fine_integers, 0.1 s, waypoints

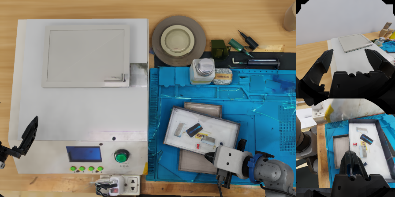R 146 -130 35, 22 72 -66, 96 -29 0, 2. L 232 276 230, 90 -36 -26, -36 -93 4, 82. Camera 146 -4 853, 18 3 -98, -1 -100 -3
14565,-12986,3486,-19958,-14892,-9034,202,23222,27648,22997,22774,-3809,17305,8180

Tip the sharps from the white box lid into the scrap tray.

13543,-14975,9486,-20007,-14894,-8907,0,23222,27650,23001,22776,-3811,17307,8180
